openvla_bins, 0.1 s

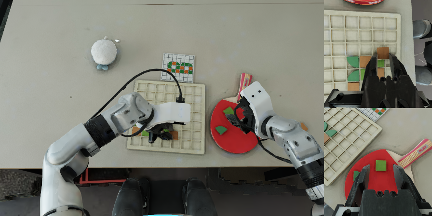R 206 9 670, -41 -28 87, 81 -54 21, 47. L 25 72 670, 53 44 72, -4 87 -50, 24. Camera 678, 0 -38 -93

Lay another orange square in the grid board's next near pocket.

128 128 128 128 128 128 142 128 128 130 128 128 128 34
